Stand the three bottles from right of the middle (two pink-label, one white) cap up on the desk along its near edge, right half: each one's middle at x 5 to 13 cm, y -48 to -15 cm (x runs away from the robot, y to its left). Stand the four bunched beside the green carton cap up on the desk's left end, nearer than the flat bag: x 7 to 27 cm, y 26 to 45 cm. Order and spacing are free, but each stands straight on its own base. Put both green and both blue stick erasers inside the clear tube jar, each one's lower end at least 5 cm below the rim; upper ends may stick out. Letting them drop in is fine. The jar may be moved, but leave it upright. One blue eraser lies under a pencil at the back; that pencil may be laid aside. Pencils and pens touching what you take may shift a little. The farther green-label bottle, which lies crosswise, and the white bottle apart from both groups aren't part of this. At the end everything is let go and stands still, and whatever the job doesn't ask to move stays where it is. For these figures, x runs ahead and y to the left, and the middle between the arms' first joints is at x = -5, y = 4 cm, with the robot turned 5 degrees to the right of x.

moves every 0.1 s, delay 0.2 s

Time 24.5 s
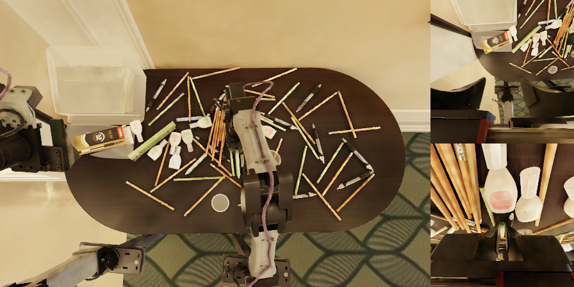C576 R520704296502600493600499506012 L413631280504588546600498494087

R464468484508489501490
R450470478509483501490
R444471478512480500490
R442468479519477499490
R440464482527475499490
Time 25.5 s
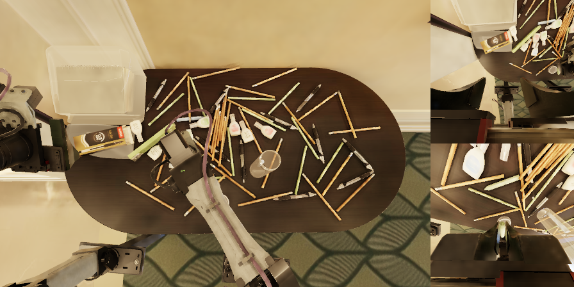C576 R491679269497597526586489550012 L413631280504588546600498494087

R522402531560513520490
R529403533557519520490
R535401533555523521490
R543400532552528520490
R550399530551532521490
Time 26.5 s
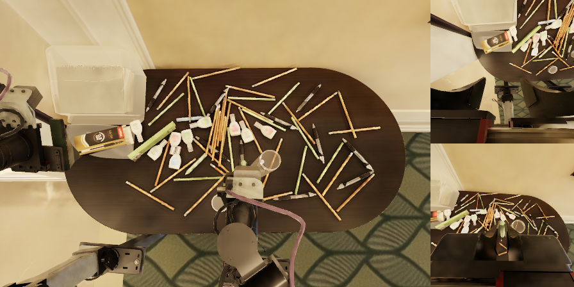C576 R519628275511518598599487491012 L413631280504588546600498494087

R536483510516523507490
R518503508508513503490
R507510507504506501490
R502502506505503501490
R501494506506503502490
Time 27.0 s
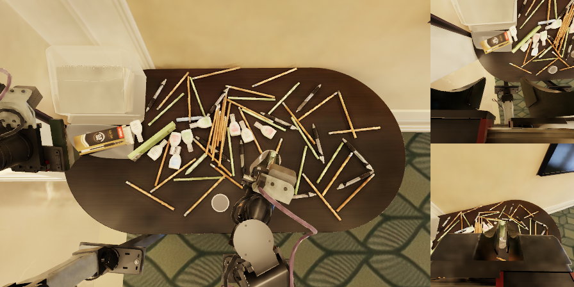C576 R533626278537507593593492464012 L413631280504588546600498494087

R502483506509503504490
R502479506510503504490
R502479506510503504490
R502479506510503504490
R501479506510503504490
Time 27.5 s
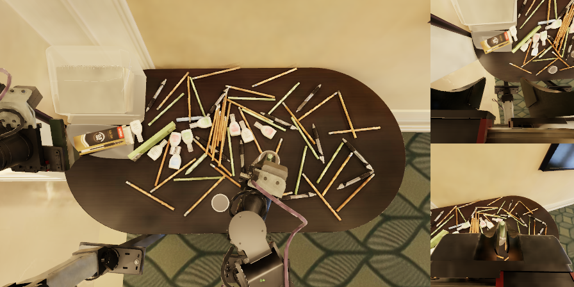C576 R533632279537511592592488464012 L413631280504588546600498494087

R501479506510503504490
R502479505510503504490
R502479504510502504490
R501480503509502504490
R500484502507501503490
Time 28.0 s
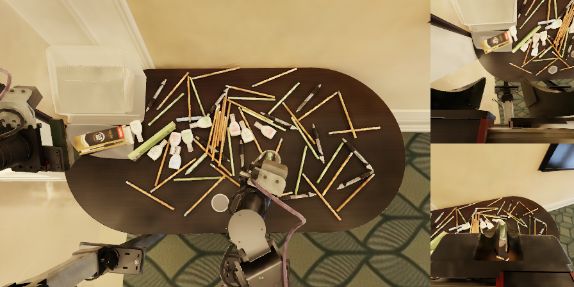C576 R533631280538510592592489463012 L413631280504588546600498494087

R500488501505500502490
R499491501503500501490
R499494500
R499496500
R499496500
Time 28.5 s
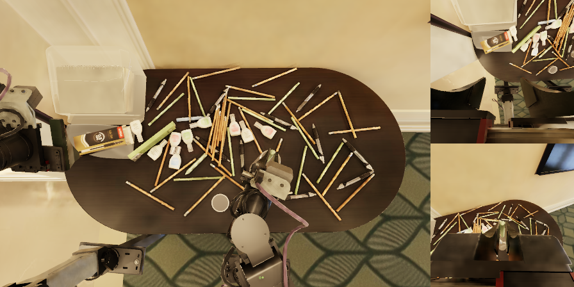C576 R533628280540505592592493460012 L413631280504588546600498494087

R499497500
hold
hold
hold
hold
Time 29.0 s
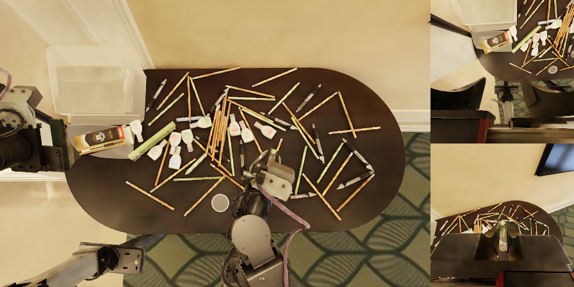C576 R533626280540504592592494460012 L413631280504588546600498494087

R500501500500500500529
R500501500500500500529
R500501500500500500524
hold
hold
hold
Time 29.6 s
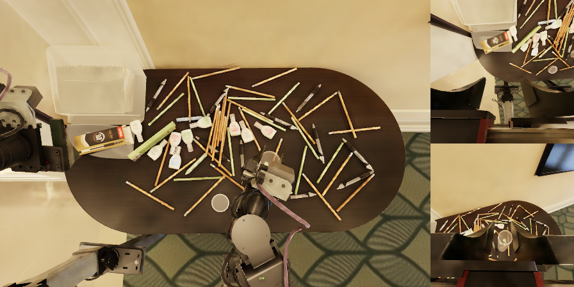C576 R533627280540504591592494460040 L413631280504588546600498494087

hold
hold
hold
hold
hold
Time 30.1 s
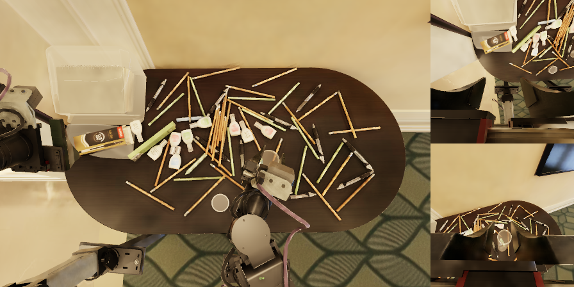C576 R533627280540504591592494460040 L413631280504588546600498494087

R497507503493496496505
R493514506486493492505
R491524512475489488500
R490533516466486485500
R490545520458484485500
R488557521453482486500
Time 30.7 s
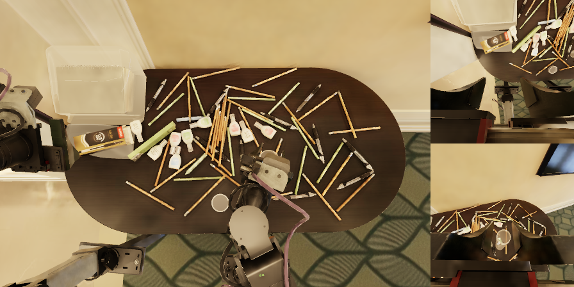C576 R533627283538510592592485463045 L413631280504588546600498494087

R488570521447482489500
R488575519445482492500
R488580516444483497500
R489584509443484500500
R490583501443486504500
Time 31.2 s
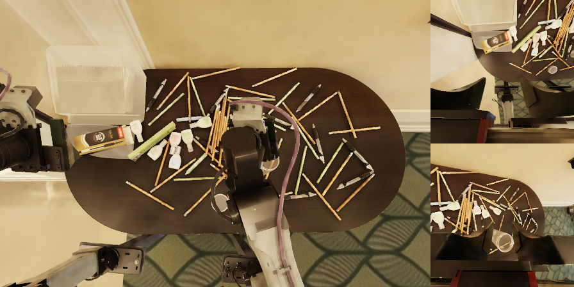C576 R530646298530553579591459493045 L413631280504588546600498494087

R490580495444488507500
R491574487446490511500
R492568480448492514500
R493558476452494516500
R493549475456496517500
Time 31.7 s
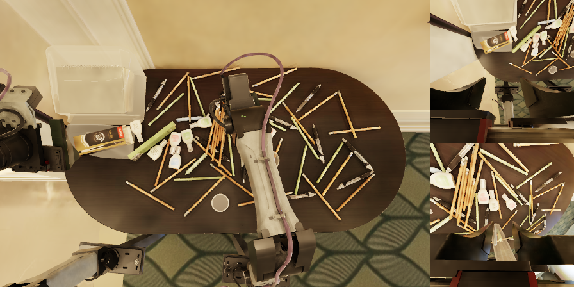C576 R528674310519590538591470527045 L413631280504588546600498494087

R494541475464498515500
R495535475471499512500
R497527476479500507500
R498520481485501503500
R498513481488501502500
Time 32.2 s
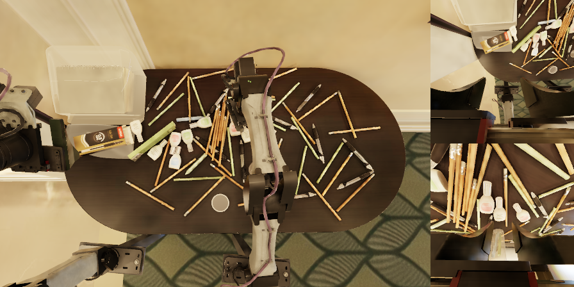C576 R528692314506599509593492535045 L413631280504588546600498494087

R498509480488501502500
R498508479488501502500
R498508479488501502500
R498509477488501502500
R499509477487501502500
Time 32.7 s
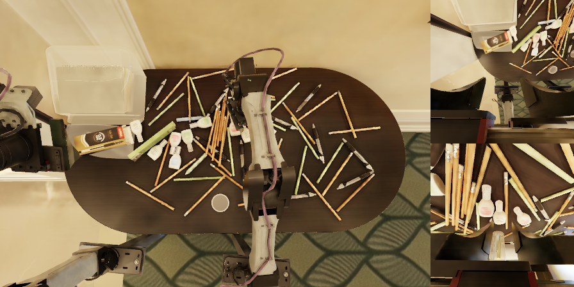C576 R528694315505600508593493536045 L413631280504588546600498494087

R498508478488501502500
R499505480490501502500
R499500485493501502500
R500498489496501501500
R501498493497501500500
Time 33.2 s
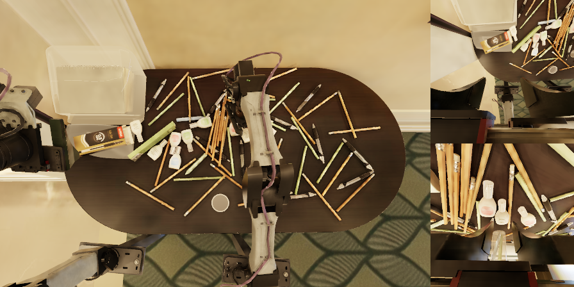C576 R528697312504600500593497536045 L413631280504588546600498494087

R501498496
R500499498
hold
hold
hold
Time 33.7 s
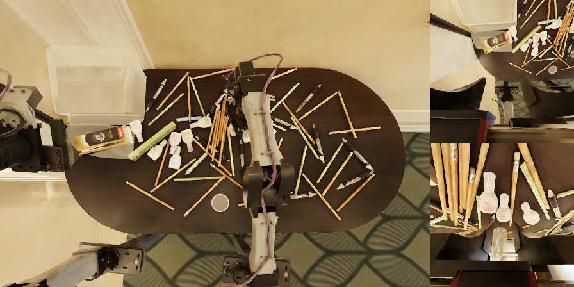C576 R528696309503600496593499536045 L413631280504588546600498494087

R501501502
R503503502
R503507502499500500500
R502511502
R501514502498500500500
R500516502
R500515502498500500500
R500513503
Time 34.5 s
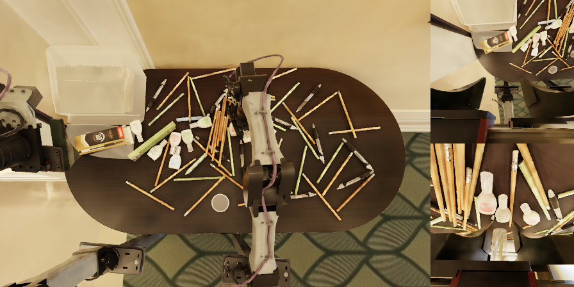C576 R529698309503600495594499535045 L413631280504588546600498494087

R500512503
R500510504499500500500
R500509504
R500508504
R500505502
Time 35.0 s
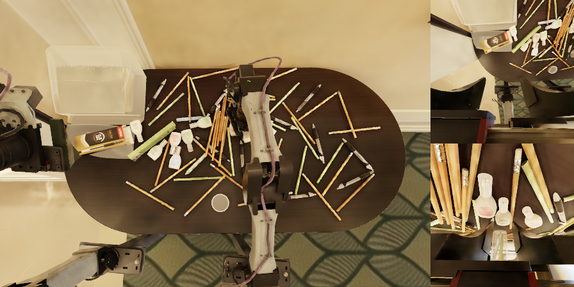C576 R529700309503600492594500535045 L413631280504588546600498494087

R500503503
R500503503
R500503502
R500502501
hold
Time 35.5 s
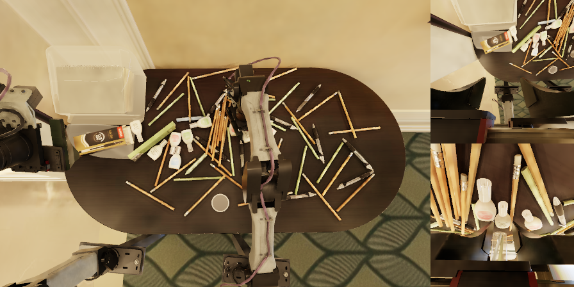C576 R529702309503600492594500535045 L413631280504588546600498494087

hold
hold
hold
R500500500500500500460
R500500500500500500460
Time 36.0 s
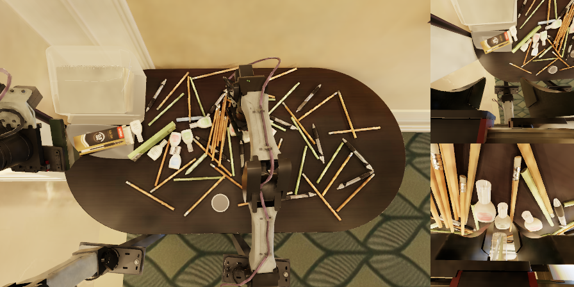C576 R529702310503600492594500535045 L413631280504588546600498494087

R500500500500500500463
R500500500500500500463
R500500500500500500463
hold
R500495500502500500490
R500490500
R501477500505500500490
R502464501508500501490
R511448504513503501490
R521433506518505502490
R541433514522510503490
R557443520523514504490
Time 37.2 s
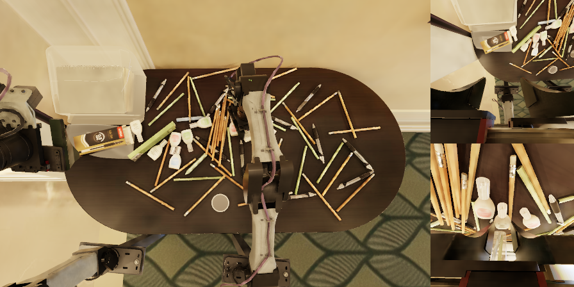C576 R530698310503600496594499533038 L413631280504588546600498494087

R564461518525515507490
R564475514528515510490
R555476501534511512490
R547468497543508512490
R542463492551506508490
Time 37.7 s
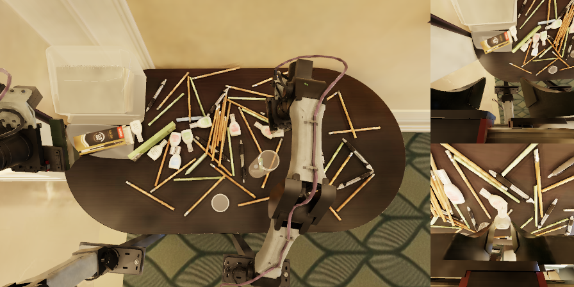C576 R554687309496599513600503509038 L413631280504588546600498494087

R542459491556505504490
R542460485559503497490
R544460481560503491490
R543461470561502482490
R544457463561502474490
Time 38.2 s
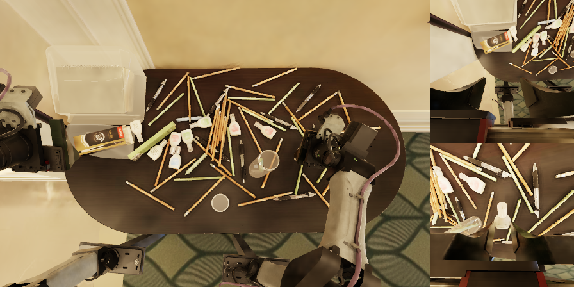C576 R571686288489584554598519490038 L413631280504588546600498494087

R543457455557502464490
R543457450552502456490
R538461451542500452490
R533465450534499450490
R526473454525497454490
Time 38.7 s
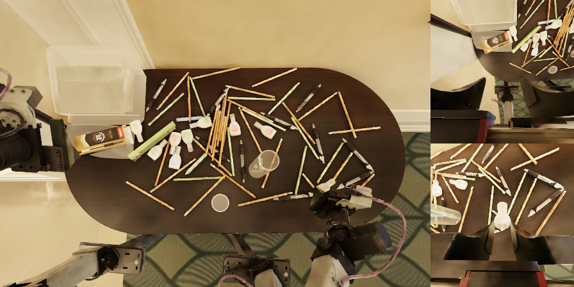C576 R586687260517544588596512476038 L413631280504588546600498494087

R520483457518495458490
R514495464512496469490
R509500472507496477490
R504499486503496484490
R501499496501497490490
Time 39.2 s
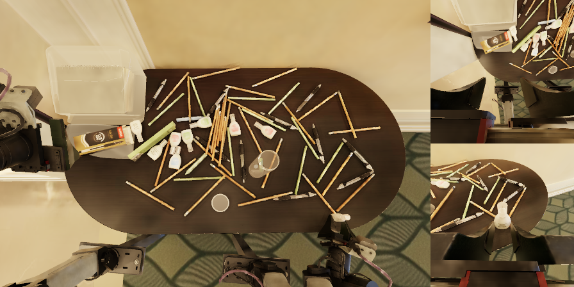C576 R596693240535516592594500465038 L413631280504588546600498494087

R500495501500497490490
R501492502500497489490
R502487503499497487490
R502485503499497487490
R501485503499497487490
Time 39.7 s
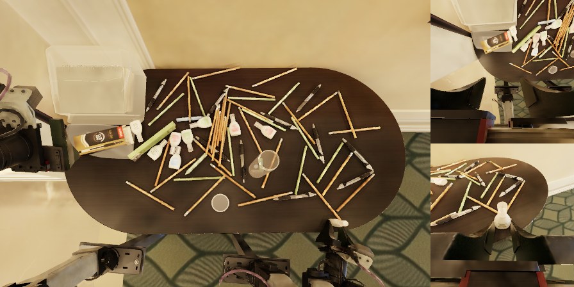C576 R597697237535515592593503464038 L413631280504588546600498494087

R502485502499497487490
R502486502500498488490
R502488501500498490490
R500492501500499493490
R498496501500499497490
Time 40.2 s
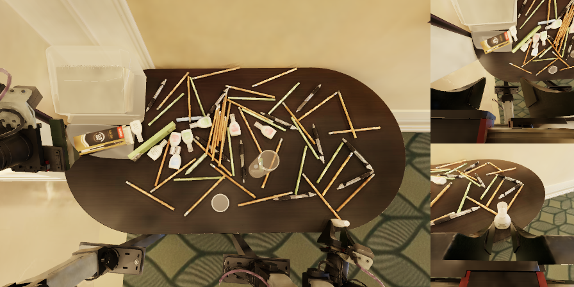C576 R598695237535513593594497465038 L413631280504588546600498494087

R498498501
hold
R499502500
R499502500
R499502500
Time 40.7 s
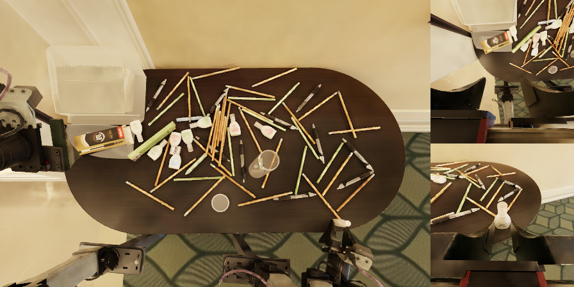C576 R598693237535511593594492466038 L413631280504588546600498494087

R499502500
R499502500
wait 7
R499505500500501504490
R499509500501501506490
R499512500501501507490
R499514500501501508490
R501510500500501506490
R503508500500501504490
R504507500500501504490
R504508500500501504490
